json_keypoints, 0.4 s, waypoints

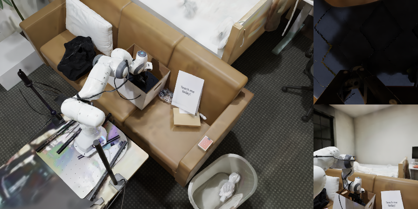R 619 172 114, -7 7 -100, -2 100 7, 60. Camera -217 -725 1993, 35 30 -89, 65 -76 0
{"arm": {"points": [626.7, 163.8, 233.3, 619.3, 132.1, 111.1, 617.8, 211.7, 116.6]}}

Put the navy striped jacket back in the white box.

{"arm": {"points": [639.7, 151.9, 329.1, 632.0, 119.5, 207.0, 629.9, 199.6, 212.3]}}
